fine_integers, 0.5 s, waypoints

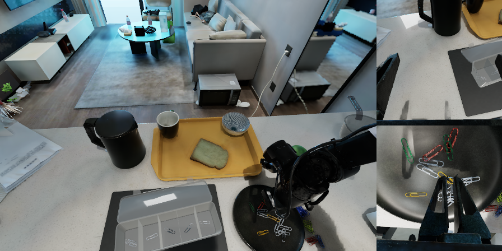R 326 -219 60, 3 -2 -100, 14 -99 3, 7. L 148 322 285, 96 -8 -26, -10 -99 -8, 101. Camera 170 37 573, 68 -1 -74, 0 -100 0
32621,-21908,5977,31092,2147,404,674,14796,32190,28460,-24899,1951,-19052,10100

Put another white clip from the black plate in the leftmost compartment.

29473,-3931,11373,30223,11117,3561,0,14787,32158,28159,-24900,1974,-19082,10100
